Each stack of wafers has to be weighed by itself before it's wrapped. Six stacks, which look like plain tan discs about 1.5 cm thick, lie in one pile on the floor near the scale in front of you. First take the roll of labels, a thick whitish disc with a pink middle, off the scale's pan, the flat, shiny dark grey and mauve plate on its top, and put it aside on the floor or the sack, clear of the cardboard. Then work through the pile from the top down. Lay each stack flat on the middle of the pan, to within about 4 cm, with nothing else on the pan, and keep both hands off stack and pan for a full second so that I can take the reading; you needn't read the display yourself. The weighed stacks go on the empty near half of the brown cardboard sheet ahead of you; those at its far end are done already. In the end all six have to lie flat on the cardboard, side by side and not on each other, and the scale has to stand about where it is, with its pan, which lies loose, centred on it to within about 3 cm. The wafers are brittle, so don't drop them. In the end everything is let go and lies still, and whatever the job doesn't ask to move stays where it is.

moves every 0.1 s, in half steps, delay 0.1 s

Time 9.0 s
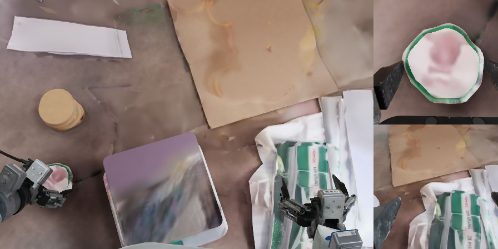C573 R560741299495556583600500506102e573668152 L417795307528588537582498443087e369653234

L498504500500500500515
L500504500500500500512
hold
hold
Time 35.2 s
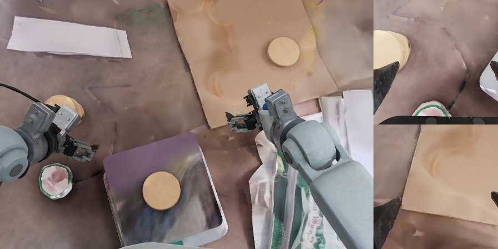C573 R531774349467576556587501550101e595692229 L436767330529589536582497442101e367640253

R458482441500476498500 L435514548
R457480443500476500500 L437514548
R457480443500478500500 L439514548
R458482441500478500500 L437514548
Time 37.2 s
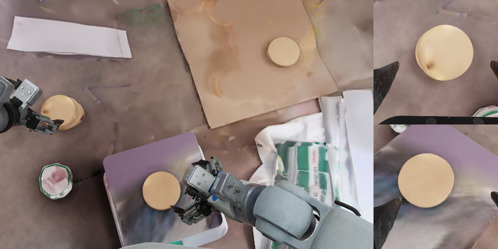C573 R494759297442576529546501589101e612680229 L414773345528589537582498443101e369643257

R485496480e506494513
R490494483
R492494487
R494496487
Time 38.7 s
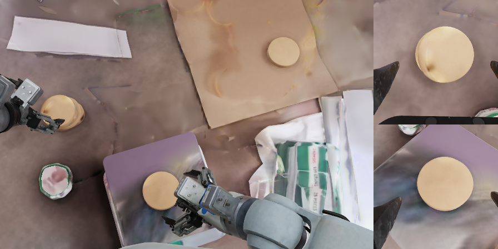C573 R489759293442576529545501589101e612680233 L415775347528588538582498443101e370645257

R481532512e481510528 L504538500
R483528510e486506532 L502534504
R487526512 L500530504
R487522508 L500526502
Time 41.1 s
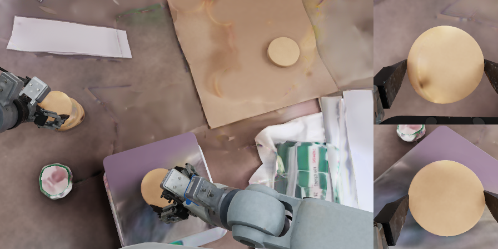C573 R484759296441576528545501589083e610677246 L417776348528589537582498442084e371647259

R549506540500506498490
R552504546500508500490
R554504548500510500490e526468513
R556506550500512500490e524468513
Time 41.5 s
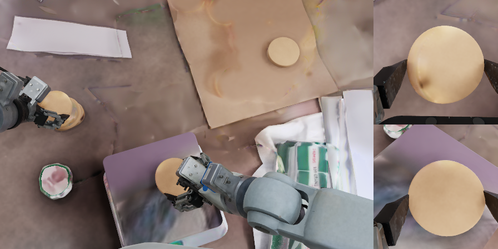C573 R494760304443576531549502587083e614673247 L417776349528588537582498443084e371647259

R556506548502512498490
R556508544500512498490
R554504548500514500490
R557504552502514500490
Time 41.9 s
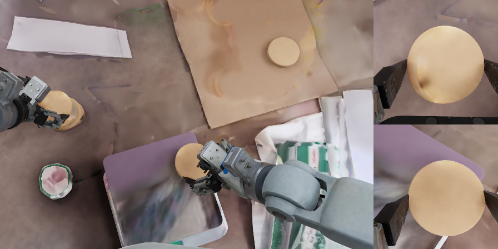C573 R504761313446577536557501582083e618669247 L417776349528588537582498443084e371647259

R556504548500516500490
R556506546500516500490
R554508548502516500490e510486503 L517496488
R556512548500518500490e508488503 L531492476
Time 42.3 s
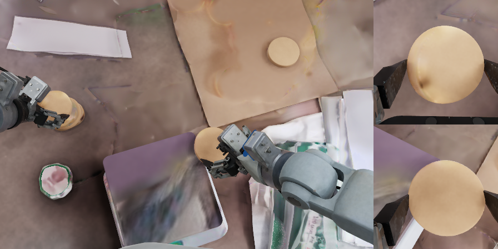C573 R514762321450576541564501577083e620667245 L417776349528588537582499443084e371647259

R556514548500518500490 L549490460
R556516548500518500490 L557492453
R556522546500518498490 L560490450
R556524546500518498490 L560490450
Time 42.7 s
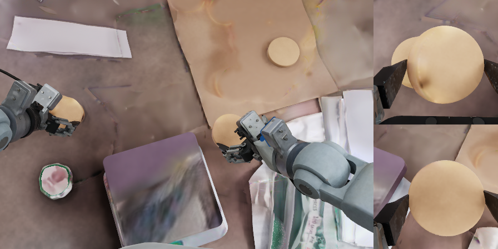C573 R526766331456577547574501567083e621666245 L427774341527588538582499443084e370645257

R554522544500518500490 L558490449
R552522544502518500490 L560490448
R554524544502518500490 L560490446
R552524544500518500490 L558490449
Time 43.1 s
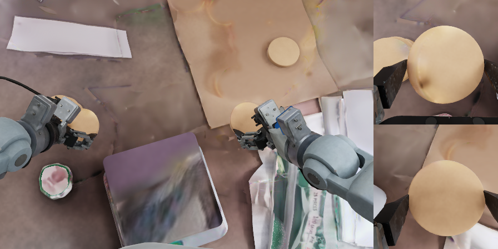C573 R535770339461576552581501559083e620667245 L437771334527588538582499443084e369645256

R554524546500520500490 L558490449
R552522546500520500490 L558490449
R554524544500518500490 L564490448
R554522546500516500490 L564490446
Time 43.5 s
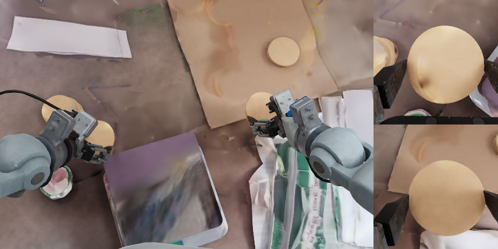C573 R545774347468576556588501548083e618669246 L446769326527588538582500443084e370646255

R554522544500516500490 L566490446
R552520546500516500490e482520502 L569492441
R552520546500516500490e478522505 L569492441
R554524544500516500490 L560490448
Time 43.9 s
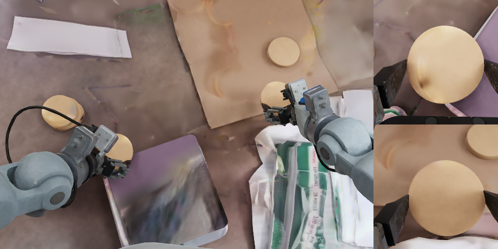C573 R557779357475577560593501537083e615672248 L459767316527588538582499443084e371650255

R556524544500516500490 L562488448
R554522546500514500490 L562488448
R554518548502512500490 L562488448
R556520548502512500490 L562490446
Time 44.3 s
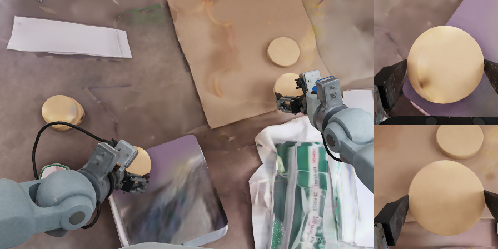C573 R567784365481577561596501529083e611675250 L470764308527588538582499443084e374655255

R536512530500508500490 L540494463
R529512527500506500490 L536496465
R528514529500506500490 L533496470
R532514528502506500490 L542496463
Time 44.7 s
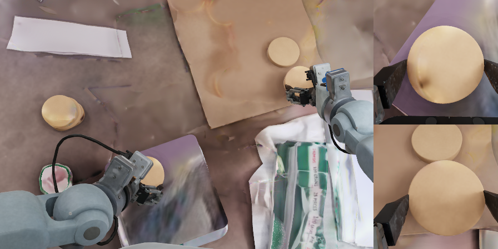C573 R574788370484577562597501524083e608676254 L477763302527588538582499443084e376660255

R523506519 L525498475
R514512512 L516506482
R508514513 L514512484
R509516511 L514516484
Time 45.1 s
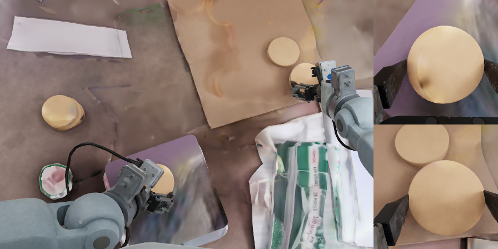C573 R577791373484576563597501523083e605677256 L481764299528588538582498443084e378663255

R511514509 L510514487
R509512509 L509512489
R505510509 L511510489
R507510509 L511510489
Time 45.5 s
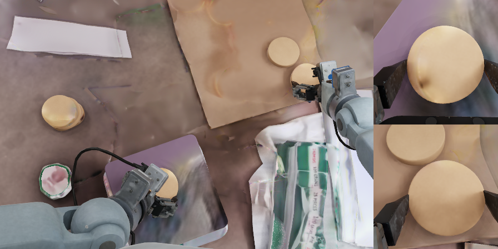C573 R578793374485576563597501522083e602678258 L483766298528588537582498443084e380665255

R507508507 L509508491e505502511
R505504505500502498519 L503508492500500500518e503498512
R500500504500502500519 L502504498500500500518
R498498504500500500516 L502502498500500500515
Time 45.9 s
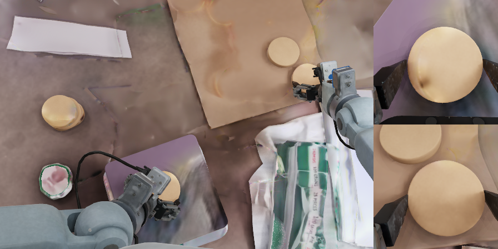C573 R579795375485576563598501522091e601678259 L484767296528588537582498443091e381666256

R498498502500500500505 L502502498500500500505
L502502496
L502502496
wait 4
R496480497 L494480503
R491460493 L487462508
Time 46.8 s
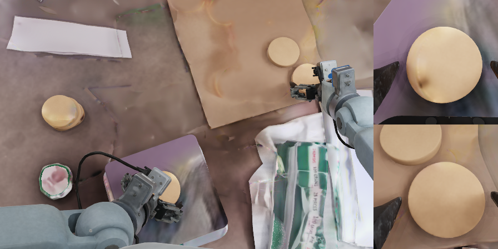C573 R579794375486577563598501522101e602678259 L484767296528589537582498443101e380665256

R475452479502494502500 L467458526
R459454465500490502500 L453468540
R448468454500488500500 L439482546
R442472455500488502500 L439492546
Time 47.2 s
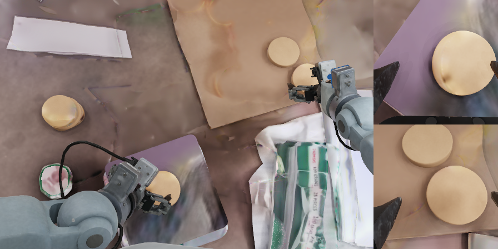C573 R573785369483576562597500526101e610674253 L475761301528589537582498443101e375657256

R441480447500486502500 L435498546
R447480448500486500500 L433500548
R447480448500484500500 L433502548
R446478450500484500500 L434504550
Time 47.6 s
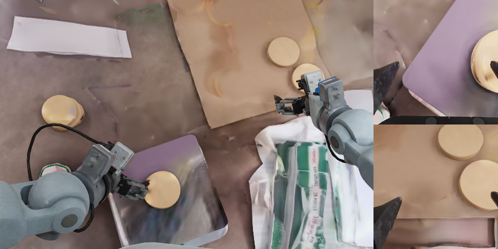C573 R563781361477576561594501534101e614673248 L465761308529589536582497442101e371649255

R450480450500484500500e515496472 L433506548
R448480450500482500500e513498472 L433508548
R448480450500482502500 L433510548
R448478452500482500500 L431512549
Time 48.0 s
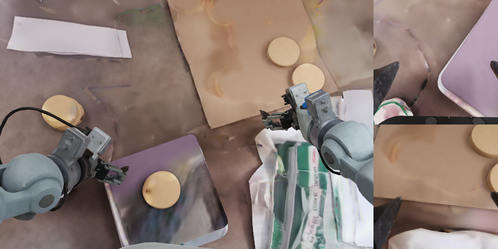C573 R553777351470576558589500545101e617671244 L453763316529589536582497442101e368643254

R447480448498482500500 L431512549
R447478448500482500500 L431514549
R449478448500480500500 L431516549
R447480448500480500500 L431518547
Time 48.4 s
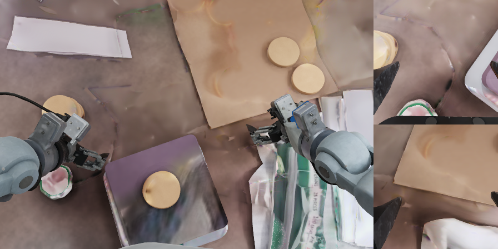C573 R541772340463576553582500558101e620669241 L440767325529588537582497442101e367640253

R450480450500482500500 L431520547
R450478450500482502500 L431520547
R450478450500480502500 L435522546
R450480450500480500500 L439522546
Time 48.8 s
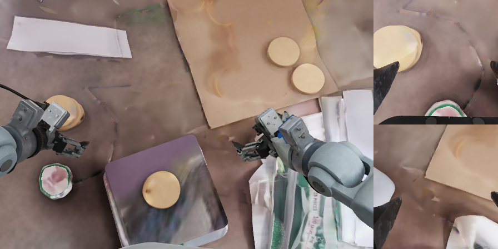C573 R531768330456576547573501568101e622667240 L428771333529589537582498442101e368641254

R448480452500482500500 L437522546
R448480450498482500500 L435520546
R450482450498482500500 L444516539
R450482452500482500500 L456512534
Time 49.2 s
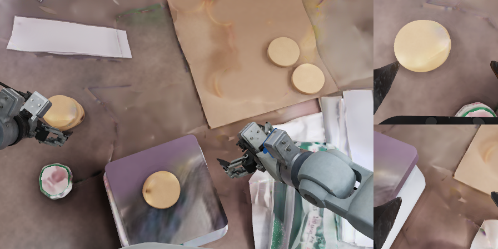C573 R522765322451577542565501576101e622666240 L418775340528589537582498443101e369643256

R448486450500484500500 L476506521e504514500
R445486448500484500500 L489500511e502510496
R445486448500484502500
R447488448500486502500
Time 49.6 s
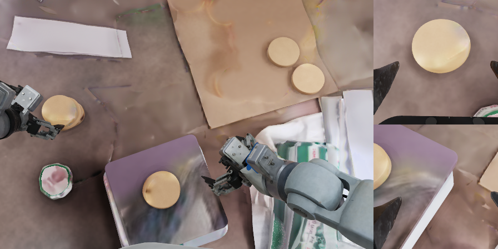C573 R510761311446576535555501583101e621667241 L413777343528588538582498443101e369644256

R447488448500486500500
R445488446500488500500
R466492468500492500500
R470494471500494500500
